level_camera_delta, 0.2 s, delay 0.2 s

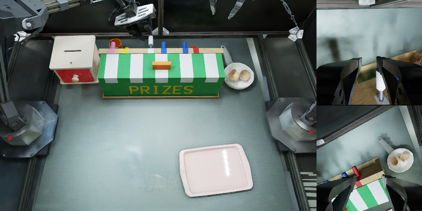R 208 528 592, -1 100 1, 90 1 -43, 45. L -40 666 623, 43 90 -2, 90 -43 -3, 24. Camera 770, 0 90 44, 100 -1 0

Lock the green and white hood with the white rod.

R500500500500500500499 L499496487500500500499
